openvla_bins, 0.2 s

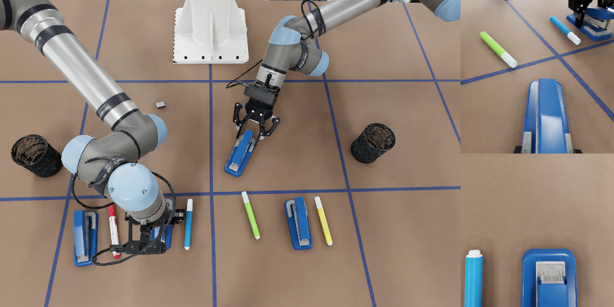R -182 184 781, -5 42 90, -100 -1 -5, 55. L 52 -43 892, -32 88 35, -91 -39 13, 56. Camera 807, 5 -42 -91

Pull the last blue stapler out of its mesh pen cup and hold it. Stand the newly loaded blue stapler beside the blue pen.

130 128 127 128 128 128 45 128 128 127 128 128 128 46
